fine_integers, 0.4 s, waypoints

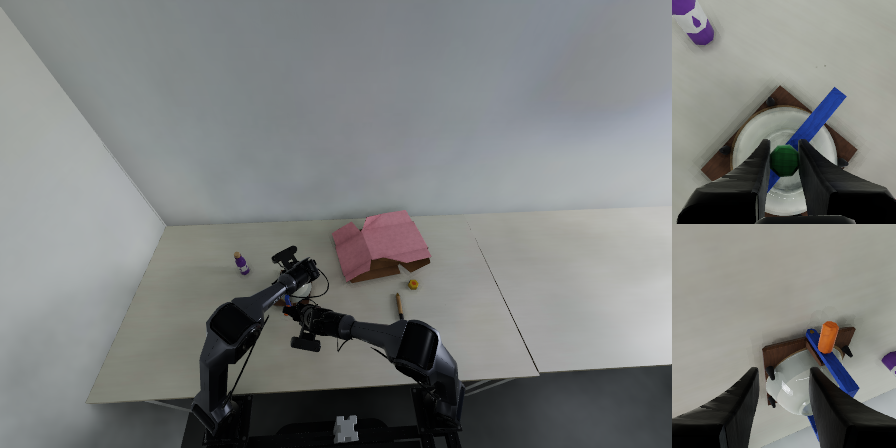R 273 88 93, 44 26 -86, 11 93 34, 37. L 409 141 117, 44 31 -85, 55 -84 -2, 21. Camera -76 10 987, 64 -4 -77, -4 -100 2
27261,8799,9296,2593,26646,4296,3686,40898,14118,11691,-27397,-8050,-7819,2055

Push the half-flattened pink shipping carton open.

27546,3611,10762,3075,26288,4985,3802,41217,15116,15399,-27778,-7422,-8449,864
